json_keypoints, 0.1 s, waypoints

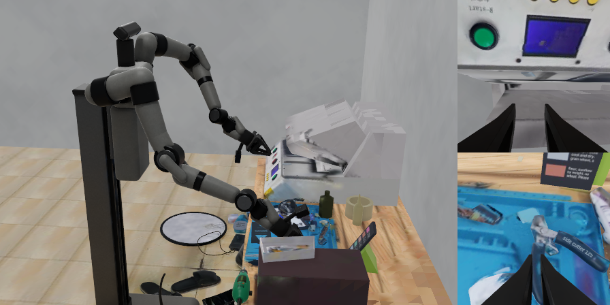R 631 -258 31, 78 11 -62, 13 -99 -1, 8. L 485 225 174, 82 9 -57, -12 99 0, 28. Camera 562 -1744 889, -11 93 -34, 99 12 0
{"right": {"points": [538.3, -271.3, 105.5, 629.5, -244.5, 31.0, 633.2, -271.9, 30.7]}, "left": {"points": [386.4, 213.6, 241.6, 481.9, 248.7, 173.7, 487.5, 201.1, 173.8]}}

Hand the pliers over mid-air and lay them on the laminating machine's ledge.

{"right": {"points": [518.8, -282.9, 99.9, 609.7, -260.7, 24.1, 612.3, -280.5, 24.1]}, "left": {"points": [386.7, 212.9, 242.1, 482.0, 248.4, 174.0, 487.7, 200.5, 174.0]}}
